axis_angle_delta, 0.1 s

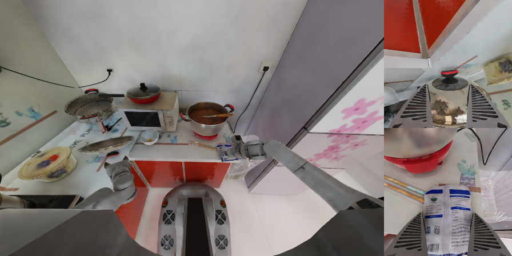R 365 -239 25, 55 5 -84, 9 -100 0, 109. L 262 490 85, 63 64 -44, -59 76 27, 91. Base. Camera -102 24 684, 75 -1 -67, 0 -100 1

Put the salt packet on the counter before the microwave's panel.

right position: -0.7 1.6 1.4; rotation: -0.06 0.22 0.97 1.6; gripper: 6.8
left position: 0.0 0.0 0.0; rotation: 0.02 -0.10 0.99 0.1; gripper: 9.2
base: 0.0 0.0 0.0
